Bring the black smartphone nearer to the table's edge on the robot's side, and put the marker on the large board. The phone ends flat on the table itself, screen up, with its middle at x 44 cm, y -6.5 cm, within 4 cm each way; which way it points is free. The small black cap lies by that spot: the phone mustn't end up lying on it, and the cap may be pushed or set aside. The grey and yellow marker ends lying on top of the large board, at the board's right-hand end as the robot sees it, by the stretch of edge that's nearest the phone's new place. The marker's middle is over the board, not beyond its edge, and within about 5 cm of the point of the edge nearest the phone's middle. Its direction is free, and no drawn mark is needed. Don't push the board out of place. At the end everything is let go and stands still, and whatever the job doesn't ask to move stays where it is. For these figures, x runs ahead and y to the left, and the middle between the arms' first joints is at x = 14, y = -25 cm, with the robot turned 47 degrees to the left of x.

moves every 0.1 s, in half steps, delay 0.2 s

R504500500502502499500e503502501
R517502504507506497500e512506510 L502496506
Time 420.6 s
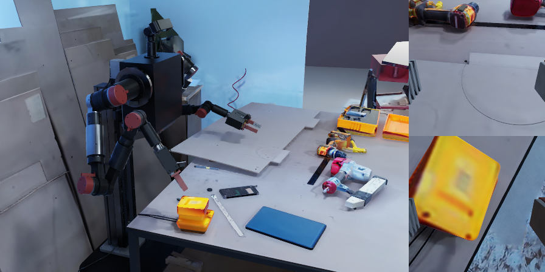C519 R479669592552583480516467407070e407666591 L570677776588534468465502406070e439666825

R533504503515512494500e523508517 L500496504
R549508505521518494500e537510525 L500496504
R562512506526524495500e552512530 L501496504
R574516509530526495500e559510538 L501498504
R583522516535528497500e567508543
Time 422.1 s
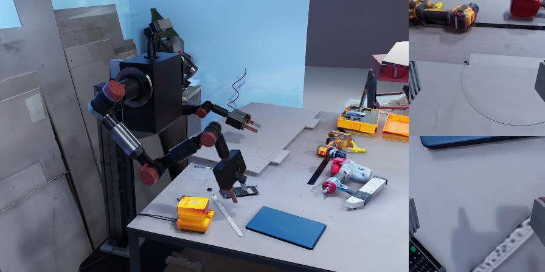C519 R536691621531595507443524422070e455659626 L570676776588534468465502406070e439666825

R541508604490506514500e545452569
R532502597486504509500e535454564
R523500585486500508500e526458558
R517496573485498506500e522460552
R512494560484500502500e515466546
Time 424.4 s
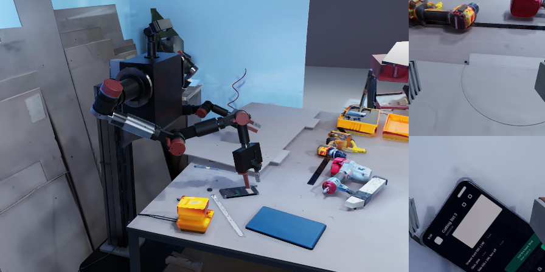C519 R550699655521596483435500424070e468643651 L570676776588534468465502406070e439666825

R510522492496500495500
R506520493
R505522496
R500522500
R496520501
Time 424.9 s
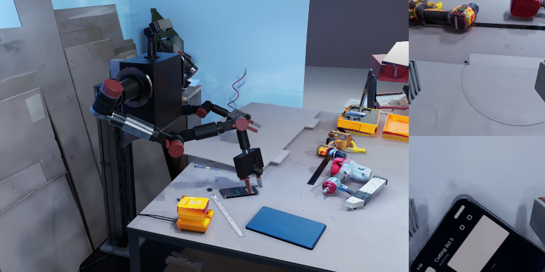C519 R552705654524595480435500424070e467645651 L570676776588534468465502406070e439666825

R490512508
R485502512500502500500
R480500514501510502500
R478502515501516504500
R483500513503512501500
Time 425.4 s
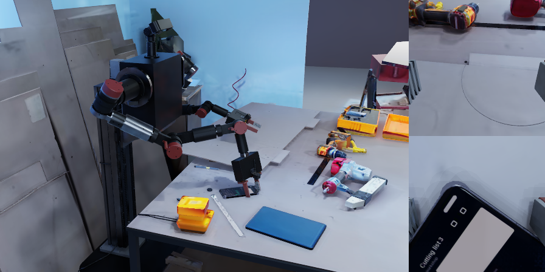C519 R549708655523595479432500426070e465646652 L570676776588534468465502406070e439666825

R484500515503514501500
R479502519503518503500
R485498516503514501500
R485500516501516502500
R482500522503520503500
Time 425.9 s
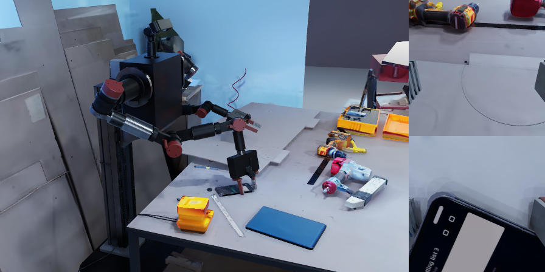C519 R545707659519596478422501437070e464646656 L570676776588534468465502406070e439666825

R486500518503516503500
R483500513501510502500
R478500510503508501500
R480500510503506501500e493512494
R480500503e488518492
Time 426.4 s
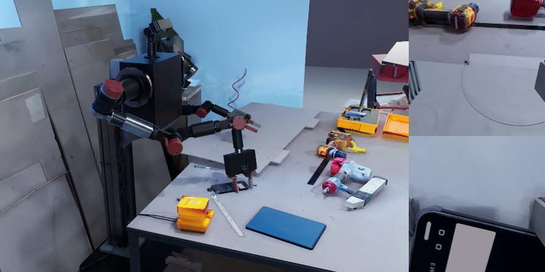C519 R539708664513597478415500448070e464645658 L570676776588534468465502406070e439666825

R476500498
R477502496
R475502497500496500500
R473500495
R477500496497498499500
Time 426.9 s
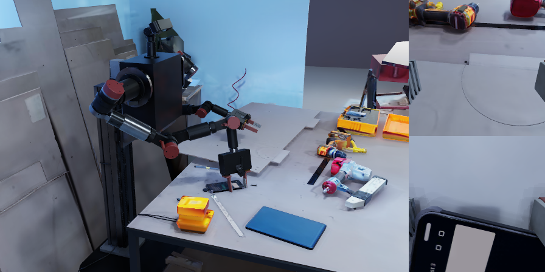C519 R533708664513597479415500448070e459650658 L570676776588534468465502406070e439666825

R477502496497496499500
R474502495e481524484
R476502494500496500500e487520482
R492490490
R504480488
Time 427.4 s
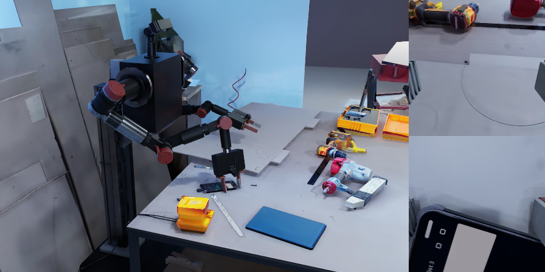C519 R527708663514596478416500445070e454655657 L570676776588534468465502406070e439666825

R507480491
R503478497500502500470
R499474503500500500470
R497472503500500500480
R497472503500500500492
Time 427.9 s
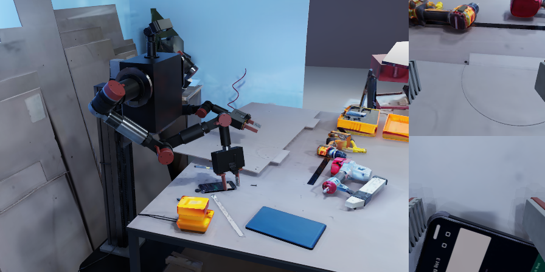C519 R527702661514597478416500445049e455655656 L570676776588534468465502406070e439666825

R499474503
R499474503e514492491
R497472503e515492490
R499474503
R501488502
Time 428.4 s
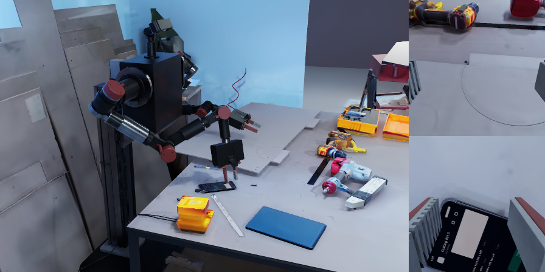C519 R526695663514597478417499445042e457653656 L570676776588534468465502406070e439666825

hold
hold
hold
R500498506e502498499
R502498527504494500500e503496501
R500498556509484501500e505494502
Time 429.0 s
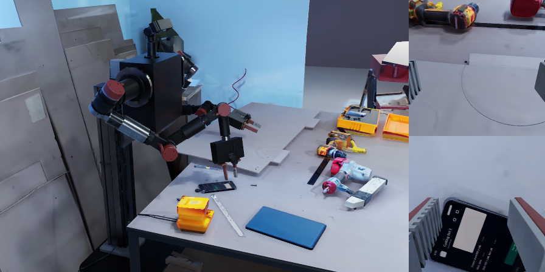C519 R527693663514596478416500445042e459652655 L570676776588534468465502406070e439666825

R495498577511478500500e508494504
R490498593513474501500e508490505
R481498603515472505500e513486506
R468498608515470507500e513486506
R457500608516470509500e513486506
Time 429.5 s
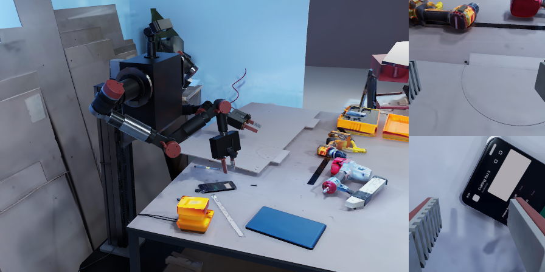C519 R524692685515599493429506429042e461650656 L570676776588534468465502406070e439666825

R448502601513470512500e513484506
R440502591511472513500e515484505
R438504579512476515500e512486504
R438504564510478515500e510488505
R444504549508482514500e510488503
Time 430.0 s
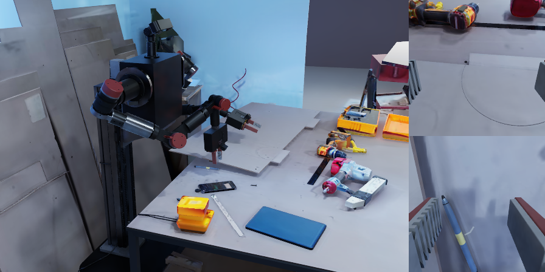C519 R510693712503600509450509414042e464646657 L570676776588534468465502406070e439666825

R452504537504486511500e508490504
R465502526503490507500e506492504
R480500514502494506500e505494502
R493500505e503496501
hold
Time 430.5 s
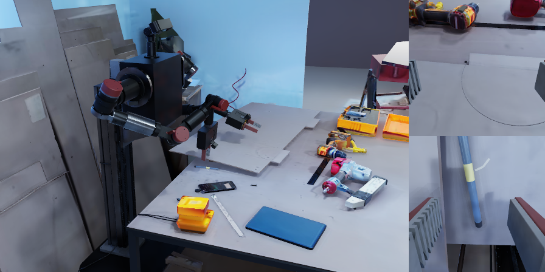C519 R498694721492599513460509409042e466644658 L570676776588534468465502406070e439666825

hold
hold
hold
R491504504498500501479
R479508508496498501479
R478508510496498501488
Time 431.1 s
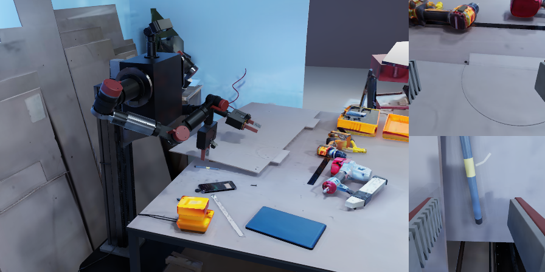C519 R498694721492599512460508409032e465644659 L570676776588534468465502406070e439666825

R482514509
R485520506498498501500
R487522505
R493514505
R497518503
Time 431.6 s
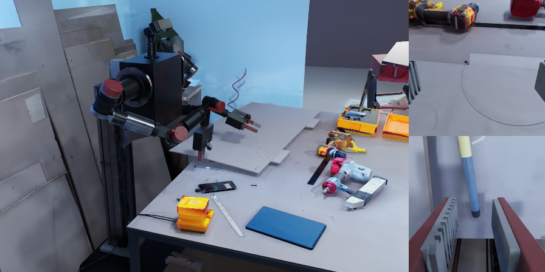C519 R493698723491599510461505408021e463646660 L570676776588534468465502406070e439666825

R497524503
R496526501
R498520501
R498518501
R499520503
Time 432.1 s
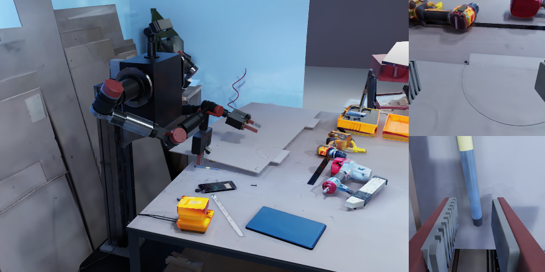C519 R492703724491599510461506408021e461648661 L570676776588534468465502406070e439666825

R499522503
R496520501
R498510501498500501479
R500502500498500501479
R500500500500500500490
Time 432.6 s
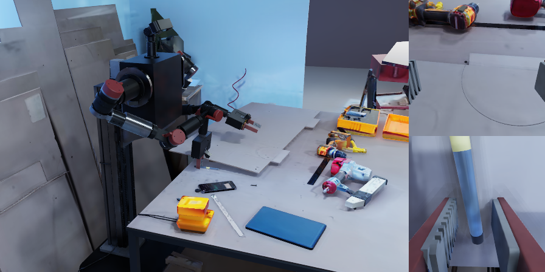C519 R491708724490599509460504408011e460649661 L570676776588534468465502406070e439666825

R500500500500500500494
R500500500500500500494
R500500500500500500494
R501488497
R500478496
R500474496
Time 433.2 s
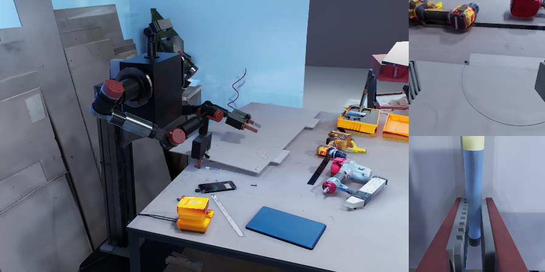C519 R492708724490599508460504408007e460648661 L570676776588534468465502406070e439666825

R501484497
R503484497
R503476497
R503474497
R505474496
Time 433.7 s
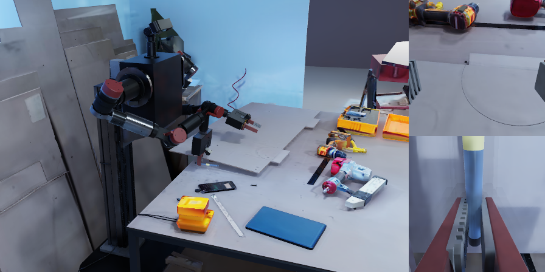C519 R492702723490599508460504408007e462647661 L570676776588534468465502406070e439666825

R505476496
R509478496
R514478497
R516476496
R515478494
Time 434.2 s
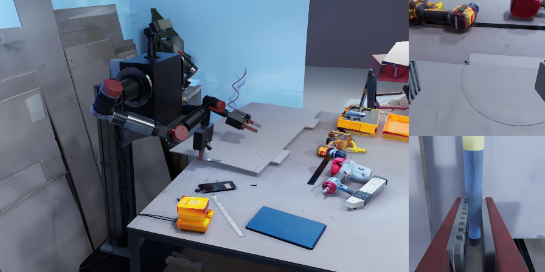C519 R494695722491599509460505408007e464644661 L570676776588534468465502406070e439666825

R511482496e501494508
R506492498e495500508
hold
hold
hold
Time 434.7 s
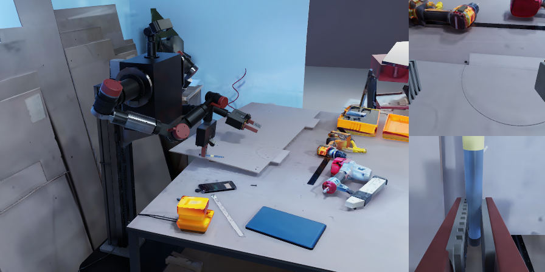C519 R497692721491599509460505408007e466642662 L570676776588534468465502406070e439666825

R511500500504504500494
R524500502506508500494
R524500502504508500494
R524500502505510502494
R528502500507510502494
R528502500506510500494
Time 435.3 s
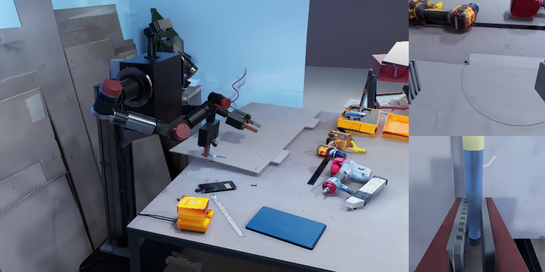C519 R502692722491599514455508411007e466641661 L570676776588534468465502406070e439666825

R528500500506510500494
R529500502507510502494
R528502500507510502494
R526502501506510500494e499500503
R526502501506512500494e498500505
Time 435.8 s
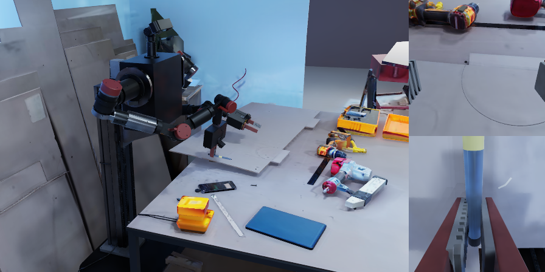C519 R509692722492597521447514416007e468640659 L570676776588534468465502406070e439666825

R527502503507512502494
R527502503507510502494
R517502500504506500494
R515502499502504499494
R518502502504506500494
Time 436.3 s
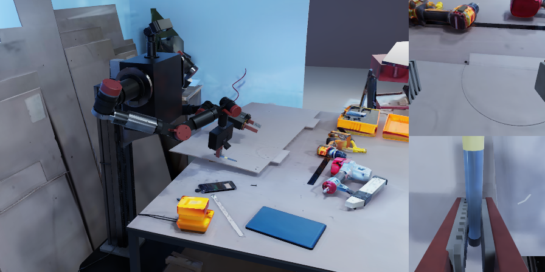C519 R516692723493596527440518422007e469639659 L570676776588534468465502406070e439666825

R518502502504508500494
R517502500504506500494
R515502501504506500494
R513502501503506501494
R513502500503504501494
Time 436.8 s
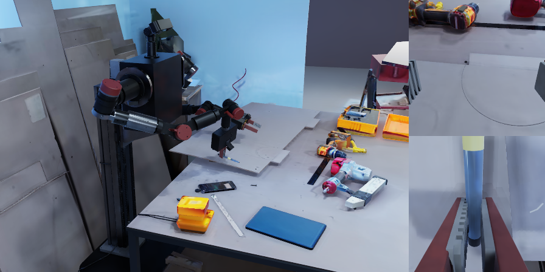C519 R520693723495595531435521427007e470638658 L570676776588534468465502406070e439666825

R513500500502504499494
R511500500502504499494
R509502501
R506502500503504501494e495500508
R506500500e495502508
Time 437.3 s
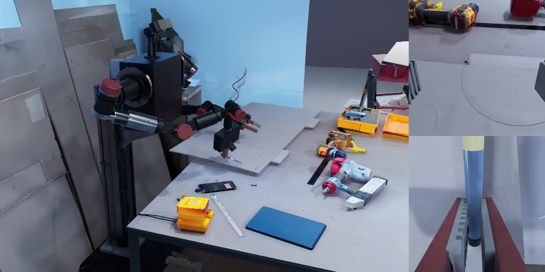C519 R523694723496594533432522430007e470637658 L570676776588534468465502406070e439666825

R505502502
R506502500502502499494
R504500500
R504502500501502502494
R504500500
